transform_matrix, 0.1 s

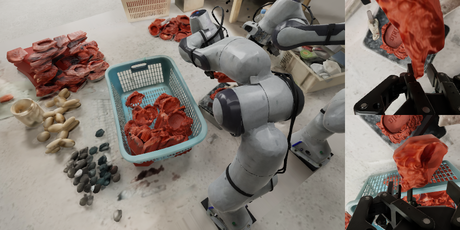R 441 -54 381, 18 32 -93, -89 46 -2, 88. L 506 21 315, -19 -28 -94, -64 76 -10, 29. Camera -19 605 1035, 48 -30 -82, -53 -85 0
right matrix: -0.421 -0.888 0.185 0.441 -0.830 0.460 0.317 -0.054 -0.366 -0.020 -0.930 0.381; gripper: 0.088
left matrix: -0.740 -0.645 -0.190 0.506 -0.588 0.758 -0.283 0.021 0.326 -0.098 -0.940 0.315; gripper: 0.029

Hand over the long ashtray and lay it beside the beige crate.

right matrix: -0.408 -0.891 0.198 0.442 -0.822 0.453 0.345 -0.052 -0.397 -0.022 -0.917 0.380
left matrix: -0.725 -0.668 -0.168 0.506 -0.612 0.737 -0.285 0.022 0.314 -0.104 -0.944 0.323; gripper: 0.000
